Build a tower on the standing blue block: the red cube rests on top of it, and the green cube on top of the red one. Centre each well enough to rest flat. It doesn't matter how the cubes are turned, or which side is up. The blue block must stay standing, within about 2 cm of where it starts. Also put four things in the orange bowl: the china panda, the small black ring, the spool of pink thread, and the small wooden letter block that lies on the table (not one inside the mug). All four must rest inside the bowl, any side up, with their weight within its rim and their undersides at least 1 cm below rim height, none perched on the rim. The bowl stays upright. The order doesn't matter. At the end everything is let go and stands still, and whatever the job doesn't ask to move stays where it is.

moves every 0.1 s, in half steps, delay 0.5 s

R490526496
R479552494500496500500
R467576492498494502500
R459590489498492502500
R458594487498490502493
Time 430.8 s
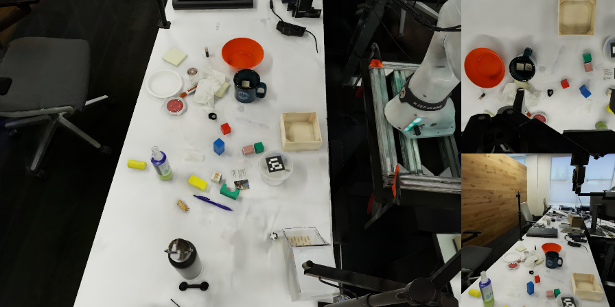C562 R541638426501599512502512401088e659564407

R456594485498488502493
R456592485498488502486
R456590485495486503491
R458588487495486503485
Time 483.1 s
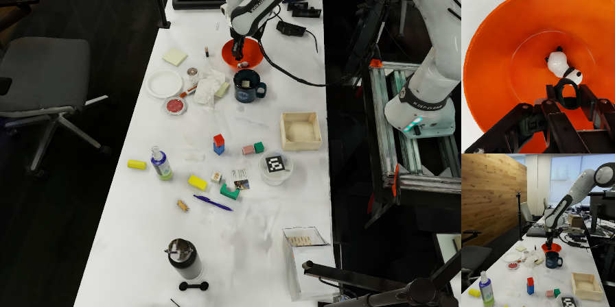C562 R509756499505600499473501404031e582616448

R472532520503494509490
R472526520503494509490
R473522518502494511514
R475522518501496508512
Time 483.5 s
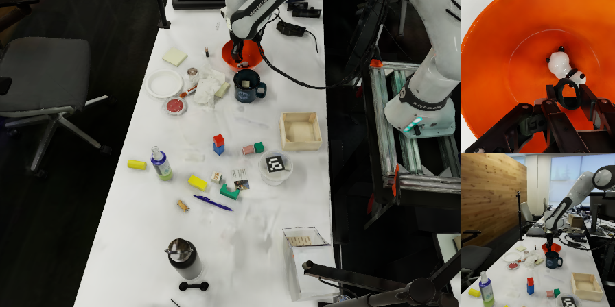C562 R509759499504600499474501403031e582618449

R475522516501496508512
R475522516501496508506
R477520514501496508500
R484516510501498506500
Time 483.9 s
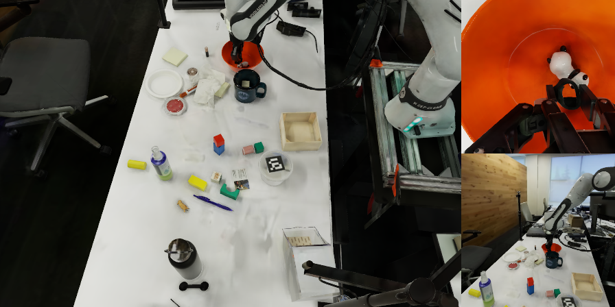C562 R509760499504600500474501403031e581620449

R489508504
R494500501
R496496497
R501494496
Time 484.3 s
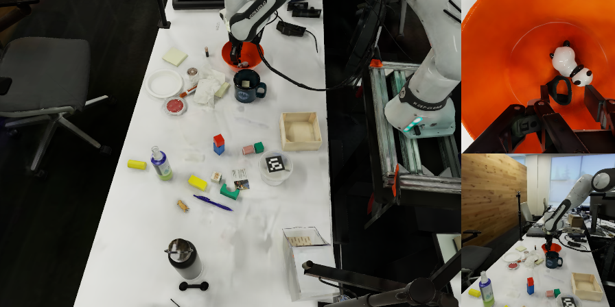C562 R507762501502600500476501403043e581622450

R503496496
R505496497
R505496497
R505496497
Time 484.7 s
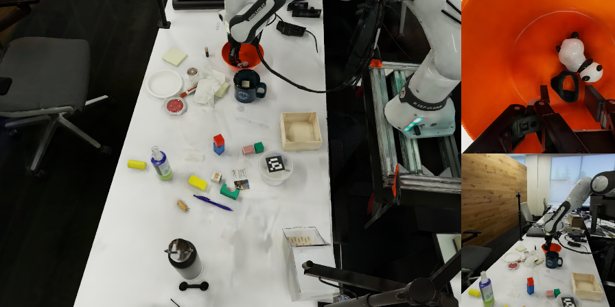C562 R505764502500600501476501403043e581624451

R505496497
R505496497
R505496497
R505496497
R505496497
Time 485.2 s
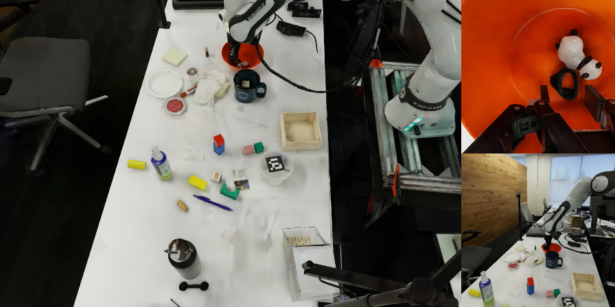C562 R505764502500600500476500403043e581624451

R505496497
R505496497
R504496499
R502496498
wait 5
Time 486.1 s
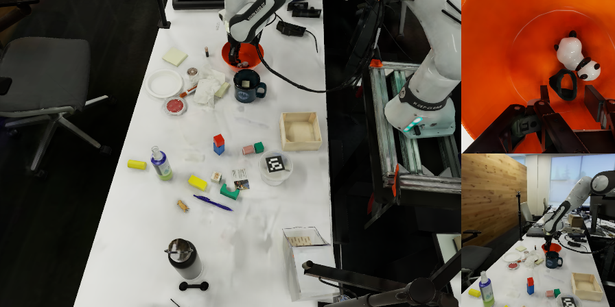C562 R505763501500600500476500403043e581623450

hold
R502468500
R500434498
R503392482498494498500
R506362464497490493500
R513366435495486491500
R517380412496484489500
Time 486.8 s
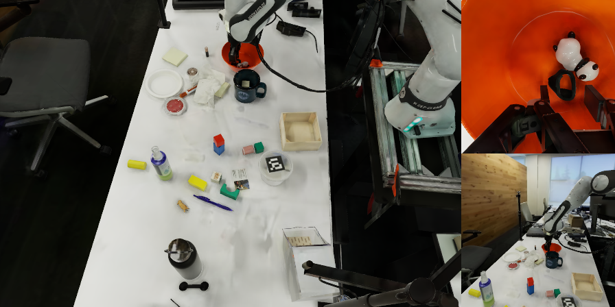C562 R505763501500600500476500403043e581622450

R523416400496484487508
R525444399496484487508
R524470429500488490505
R521482433500488490504
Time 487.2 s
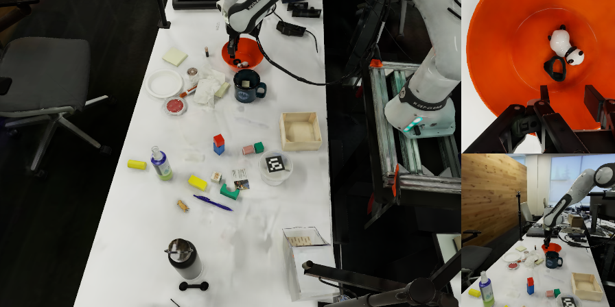C562 R503747499500600500479500402043e583612447

R518484430500488490500
R516486419500486488505
R511486411500484488500
R509490408502484488500
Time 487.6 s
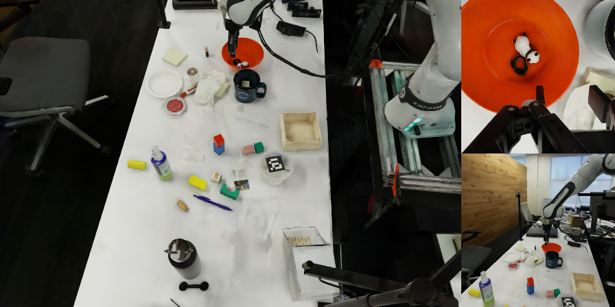C562 R504735484504600497487498401051e586601440

R509494408502486488500
R511498411502486488500
R511500413502486488500
R508502414504486488500
